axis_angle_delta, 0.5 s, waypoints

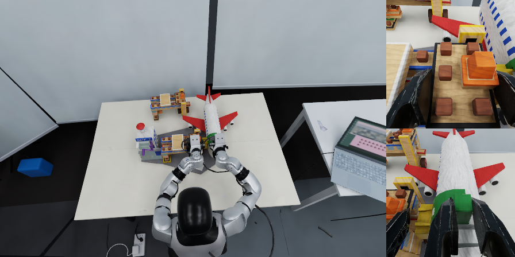R 425 -144 209, 93 -1 -38, -1 -100 -1, 18. L 441 -31 165, 88 -2 -47, -1 -100 2, 63. Camera -83 6 1153, 52 -3 -85, -9 -100 -2

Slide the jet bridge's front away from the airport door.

right position: 0.0 0.0 0.0; rotation: 0.04 0.97 0.24 0.2; gripper: 3.9
left rotation: -0.01 0.17 -0.99 0.1; gripper: 5.1
